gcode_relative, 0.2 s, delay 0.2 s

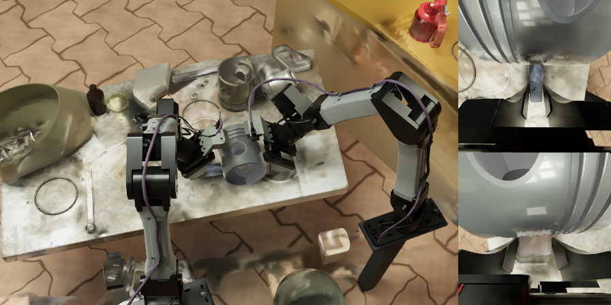R 292 -67 19, 12 61 -78, 98 -21 -1, 78. L 323 115 21, -10 -63 -77, -99 13 3, 31. Camera -417 322 1273, 51 -20 -84, -35 -94 1

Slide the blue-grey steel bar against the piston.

T1 G91 G1 X-1.0 Y-1.1 Z2.0 A0.0 B-0.1 C0.2 S87.0
T2 G91 G1 X-0.3 Y1.4 Z0.2 A0.0 B0.0 C0.0 S14.7
